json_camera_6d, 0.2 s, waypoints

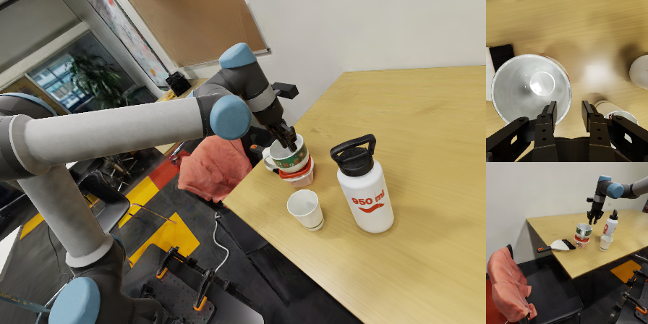R 132 -52 688, 52 65 56, 43 36 -83, 32. Camera 628, -50 -66 -56
{"arm": {"position": [0.132, -0.052, 0.688], "rotation": [0.737, -0.670, 0.092, 0.431, 0.361, -0.827], "gripper": 0.032}}

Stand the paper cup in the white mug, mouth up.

{"arm": {"position": [0.100, -0.036, 0.664], "rotation": [0.706, -0.703, -0.087, 0.308, 0.415, -0.856], "gripper": 0.072}}
